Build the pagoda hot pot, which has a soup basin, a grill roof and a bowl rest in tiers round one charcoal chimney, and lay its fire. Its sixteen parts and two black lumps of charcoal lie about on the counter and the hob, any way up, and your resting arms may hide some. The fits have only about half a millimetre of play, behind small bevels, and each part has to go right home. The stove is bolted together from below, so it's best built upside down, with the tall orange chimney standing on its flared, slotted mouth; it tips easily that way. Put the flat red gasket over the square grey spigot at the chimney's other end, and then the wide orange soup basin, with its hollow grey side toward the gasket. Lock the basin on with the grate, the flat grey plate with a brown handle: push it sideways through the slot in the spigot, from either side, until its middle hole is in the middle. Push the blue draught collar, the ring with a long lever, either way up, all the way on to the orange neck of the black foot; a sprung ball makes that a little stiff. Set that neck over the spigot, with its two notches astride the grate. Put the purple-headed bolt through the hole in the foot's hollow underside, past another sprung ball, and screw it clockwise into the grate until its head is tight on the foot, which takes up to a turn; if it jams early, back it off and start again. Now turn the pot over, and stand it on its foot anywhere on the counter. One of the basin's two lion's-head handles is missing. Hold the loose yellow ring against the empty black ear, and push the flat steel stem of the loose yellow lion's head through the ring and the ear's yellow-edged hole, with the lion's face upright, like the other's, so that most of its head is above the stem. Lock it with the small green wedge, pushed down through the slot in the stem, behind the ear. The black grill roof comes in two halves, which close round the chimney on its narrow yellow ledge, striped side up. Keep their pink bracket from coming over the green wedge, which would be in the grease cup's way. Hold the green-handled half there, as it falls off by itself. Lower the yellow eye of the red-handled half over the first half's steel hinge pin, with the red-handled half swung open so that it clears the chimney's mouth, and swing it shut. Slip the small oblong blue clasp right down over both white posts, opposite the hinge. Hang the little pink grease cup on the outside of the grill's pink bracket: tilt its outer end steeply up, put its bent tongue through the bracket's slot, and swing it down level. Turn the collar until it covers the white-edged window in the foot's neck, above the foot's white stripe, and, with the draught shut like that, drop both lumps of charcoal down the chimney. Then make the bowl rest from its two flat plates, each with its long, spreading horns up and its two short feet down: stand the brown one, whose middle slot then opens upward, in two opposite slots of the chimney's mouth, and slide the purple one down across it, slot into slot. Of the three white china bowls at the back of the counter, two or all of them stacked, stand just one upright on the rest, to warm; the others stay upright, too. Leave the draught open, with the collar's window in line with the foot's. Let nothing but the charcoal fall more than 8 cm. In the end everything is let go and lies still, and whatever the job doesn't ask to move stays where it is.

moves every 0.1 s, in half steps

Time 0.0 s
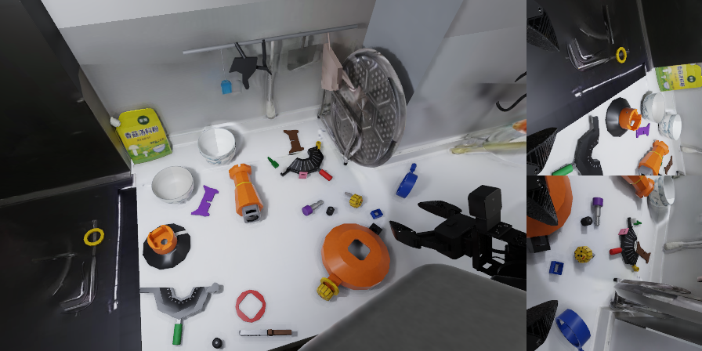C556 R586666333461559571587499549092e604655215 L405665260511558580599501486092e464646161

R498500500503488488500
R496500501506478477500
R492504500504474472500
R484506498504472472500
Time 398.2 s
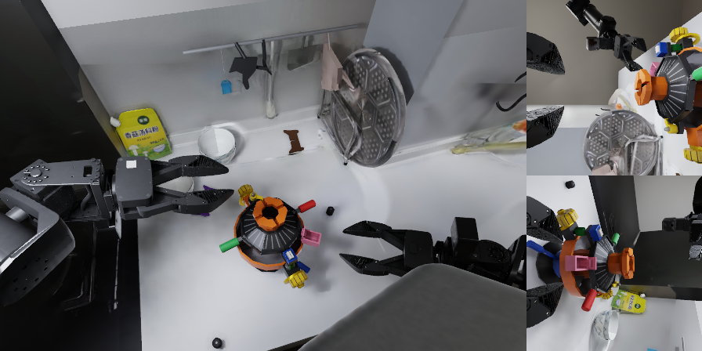C556 R543654308408526529530500596052e658597237 L488606317594525523476501597040e401568223

hold
hold
hold
R501512502499496496500e500498510
R505538512495490485500e499490539
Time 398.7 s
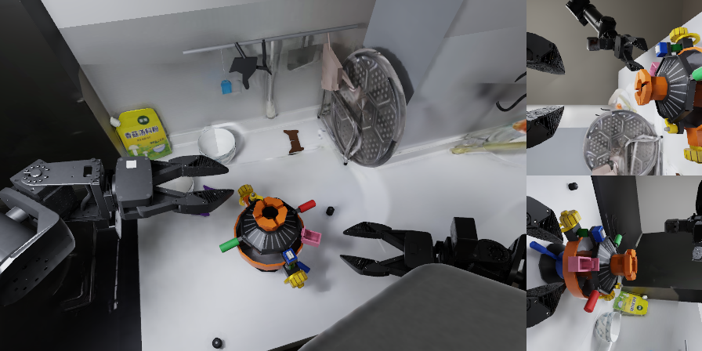C556 R543656308408530526527500596052e658596240 L488606317594525523476501597040e401568223

R515570530492486471500e495482573
R526586547493480461500e487472600
R536590566493478453500e474464619
R541578588493480449500e460454628
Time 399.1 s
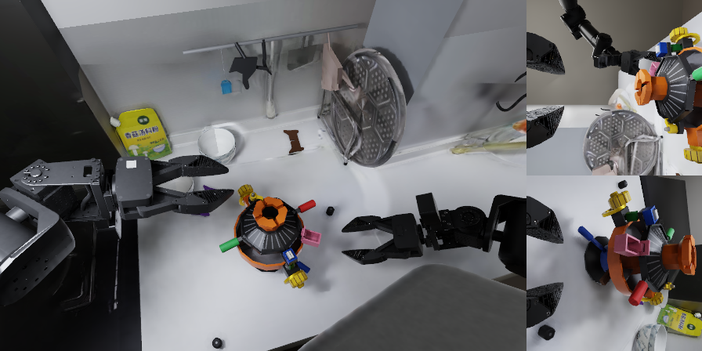C556 R550675318419558510514501599052e654590259 L488606317594525523476501597040e401568223

R538558599496482448500e445450629
R535528611499486451500e433444618
R522502608500490457500e429446602
R510486597502492466500e429452582
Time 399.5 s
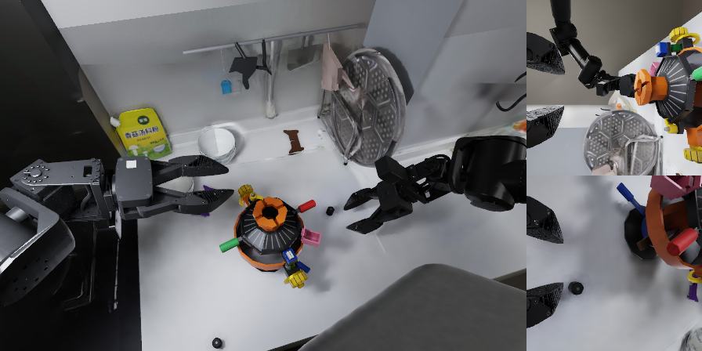C556 R556681338443582502505502600052e641580282 L488606317594525523476501597040e401568223

R499478576504494476500e441460560
R497484547502498484500e463476534
R499490520501500494500e485490513
R499496506
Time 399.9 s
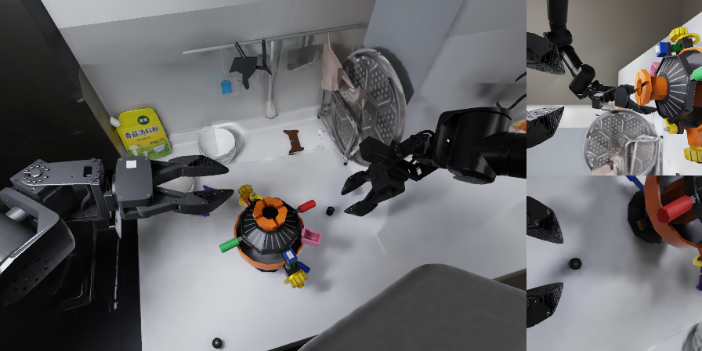C556 R556679345450587501503500600052e634575289 L488606317594525523476501597040e401568223

hold
hold
R497498503
hold
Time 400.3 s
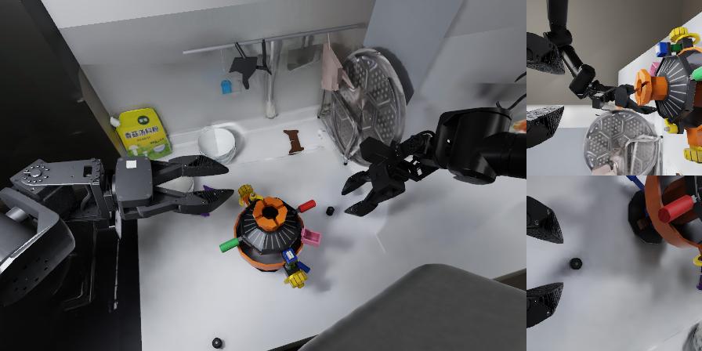C556 R556679346450587502503500600052e634575289 L488606317594525523476501597040e401568223

hold
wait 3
R489518502500498500495
R481534502500498500495
R485532494
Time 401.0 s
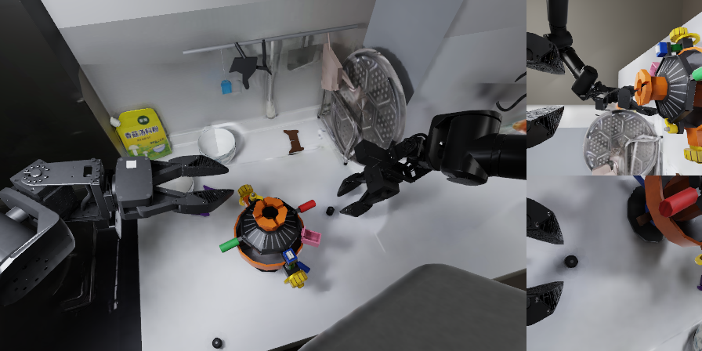C556 R554682346450587502502499600048e632576291 L488606317594525523476501597040e401568223

R489526495
R485522501
R488524499
R490520498
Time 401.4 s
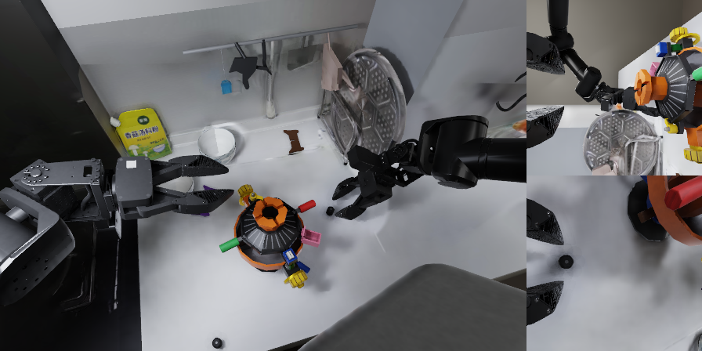C556 R552687346450587502502500600047e629578293 L488606317594525523476501597040e401568223

R493516496
R492512498
R492512498
R494512499
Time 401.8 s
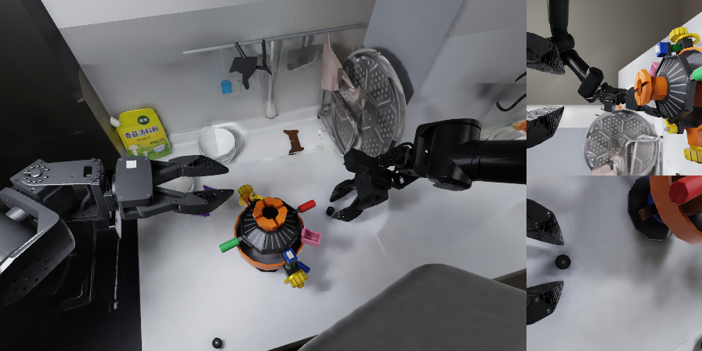C556 R550689346450587502502500600047e628579295 L488606317594525523476501597040e401568223

R494512499
R494510499
R497504497500500500460
R499502498500500500460
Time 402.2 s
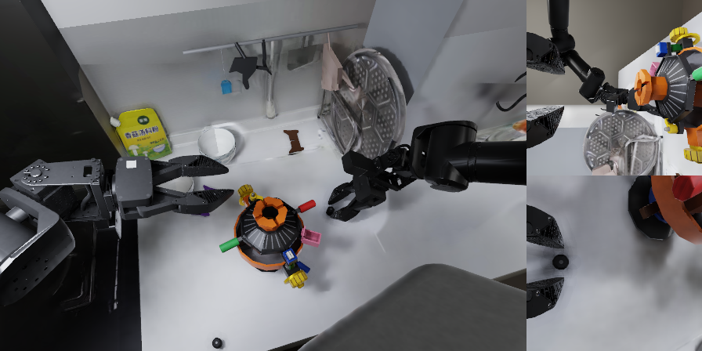C556 R549690346450587502503499600028e627580295 L488606317594525523476501597040e401568223

R499500498498500500463
R500500500498500500482
R500500500500498500482
R500502498500500500482
